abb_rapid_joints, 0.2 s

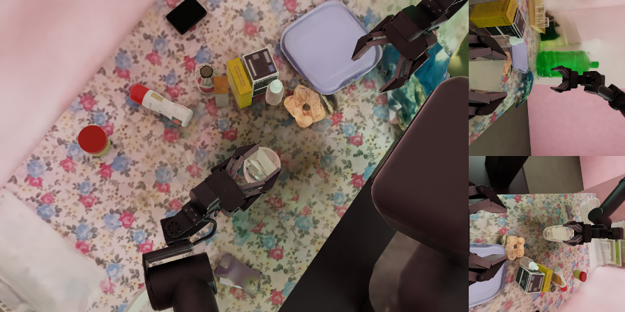R joints -34 -100 87 -130 -34 -3 20, 215 -246 185, 19 67 -72, 96 -26 0, 69. L joints -17 28 -57 -65 30 -33 -66, 279 -9 124, -25 -96 -8, -97 25 1, 53. Camera 205 189 1199, 12 -16 -98, -81 -59 0
T_ROB_R: MoveAbsJ [-33.8,-99.8,87.3,-130.1,-34.2,-2.9,20.2], vmax, fine, tool0;
T_ROB_R: g_MoveTo 69.4;
T_ROB_L: MoveAbsJ [-17.3,27.8,-57.5,-64.5,29.9,-33.0,-66.0], vmax, fine, tool0;
T_ROB_L: g_MoveTo 53.2;

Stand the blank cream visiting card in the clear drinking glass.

T_ROB_R: g_MoveTo 69.8;
T_ROB_L: MoveAbsJ [-17.4,28.3,-57.4,-64.8,30.0,-32.9,-66.3], vmax, fine, tool0;
T_ROB_L: g_MoveTo 47.3;
